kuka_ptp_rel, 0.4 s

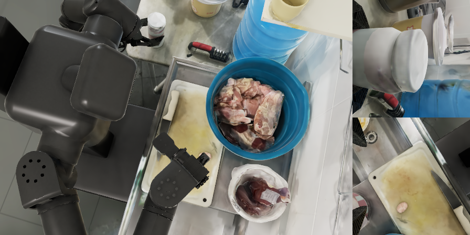R joints -101 -54 102 -139 -2 26 81, 316 -121 270, 0 0 -100, 52 86 0, 95. L joints 45 17 -10 -55 55 -69 3, 38 527 -23, 75 60 -29, 62 -78 0, 76. Camera 300 -208 1314, -6 25 -97, 97 25 0

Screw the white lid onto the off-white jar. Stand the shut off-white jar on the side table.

R: GRIP(94.4)
L: PTP_REL {A1 0.47, A2 0.36, A3 0.23, A4 -0.71, A5 -0.34, A6 -0.28, A7 0.20}
L: GRIP(57.0)
